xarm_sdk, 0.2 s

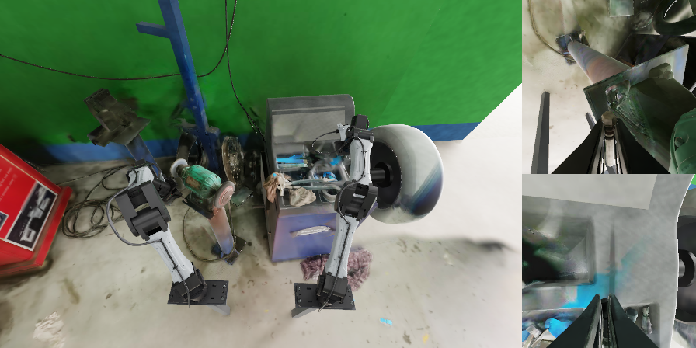R 587 -371 972, 56 -10 -82, 13 -97 20, 8. L 384 393 863, 28 -30 -91, 67 -62 41, 12. Camera -120 -1 1676, 62 1 -79, 3 -100 0
right.set_servo_cartesian([586.8, -371.3, 972.2, 166.2, -32.0, 15.1])
right.set_gripper_position(73)
left.set_servo_cartesian([384.2, 393.1, 863.0, 155.5, 1.4, 46.5])
left.set_gripper_position(104)

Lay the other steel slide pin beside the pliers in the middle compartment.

right.set_servo_cartesian([569.0, -391.4, 965.7, 172.3, -31.4, 14.0])
right.set_gripper_position(0)
left.set_servo_cartesian([384.1, 395.9, 868.3, 155.0, 0.5, 46.2])
left.set_gripper_position(0)
